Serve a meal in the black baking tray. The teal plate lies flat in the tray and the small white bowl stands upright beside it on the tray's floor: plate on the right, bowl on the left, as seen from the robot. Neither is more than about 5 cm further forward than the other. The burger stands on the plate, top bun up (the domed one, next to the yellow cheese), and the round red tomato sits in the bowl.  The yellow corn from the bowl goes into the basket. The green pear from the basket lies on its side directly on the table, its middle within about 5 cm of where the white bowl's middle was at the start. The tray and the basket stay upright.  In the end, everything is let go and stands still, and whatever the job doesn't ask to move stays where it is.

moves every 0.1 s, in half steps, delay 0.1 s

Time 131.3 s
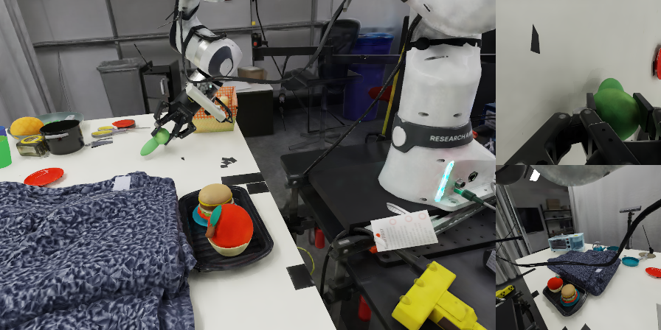C528 R431592473433566465440425472051e512467417

R500516536502504506508
R511496538502504506500
R521478542502504506500
R529458543501504504500
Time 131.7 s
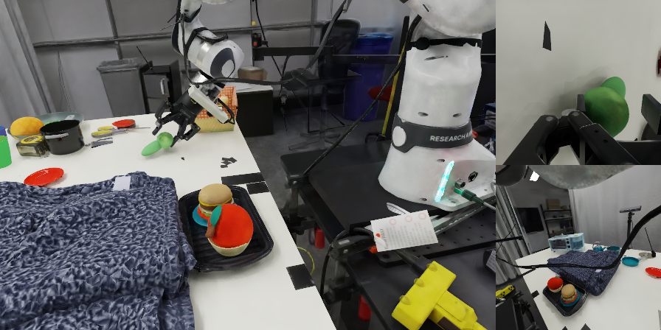C528 R432593474433566466440425472060e512467417

R536438539
R540404531
R541378525
R539378519496502505528
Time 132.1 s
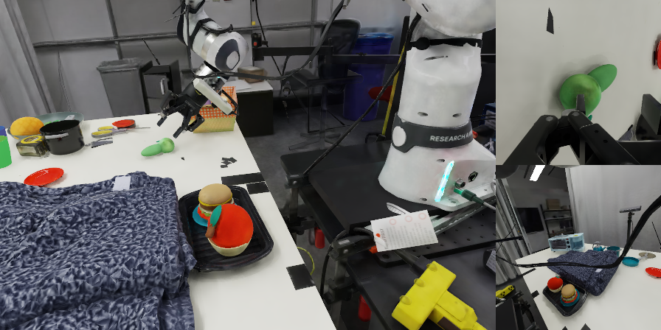C528 R437584480432566468441425470060e515462418

R535388513495502503528
R527426504494502502527
R518462498496502501518
R512486497494502499509
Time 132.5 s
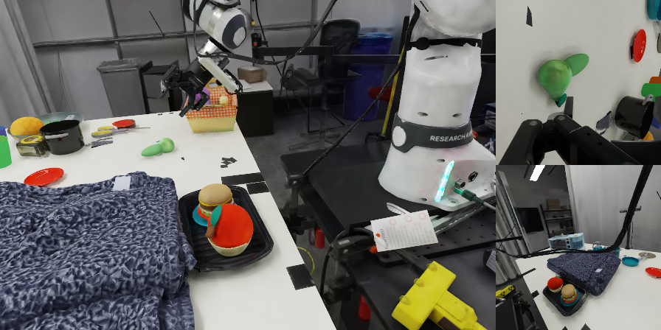C528 R440570482431565468442424471087e520454417

R511500498
R508500502
R506498506
R506496508
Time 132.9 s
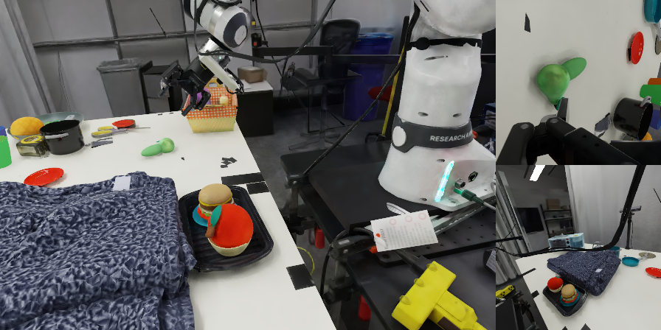C528 R440571481431565467442424472088e521453416

R504496507
R501498504
hold
hold
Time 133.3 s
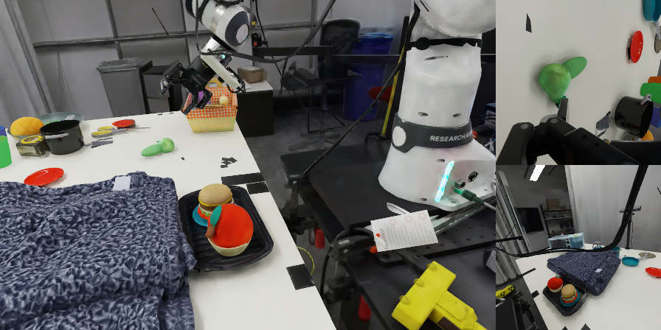C528 R441570482431564467441424473088e521453416

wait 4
R498502504
R498502504
hold
hold
R499504503
R499504503
R501504502
hold
hold
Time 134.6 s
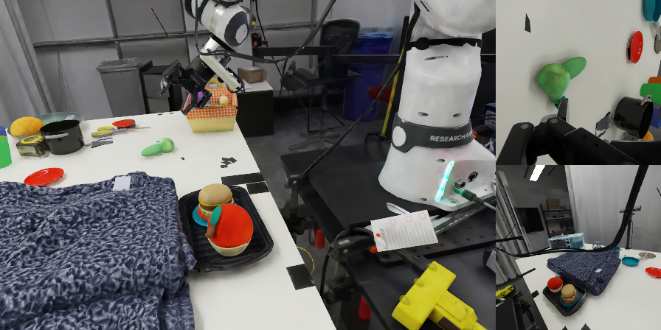C528 R441570482431565467441424473088e521453416

hold
hold
hold
hold
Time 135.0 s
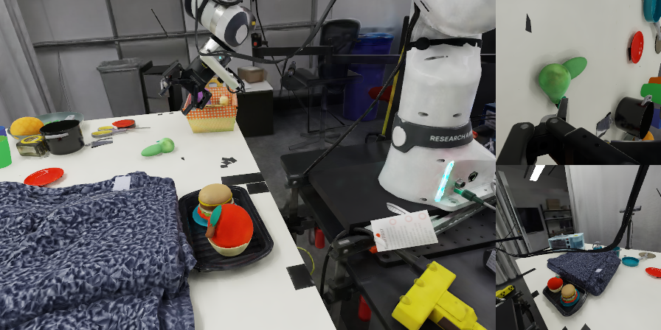C528 R441570482431565467441424473088e521453416

done
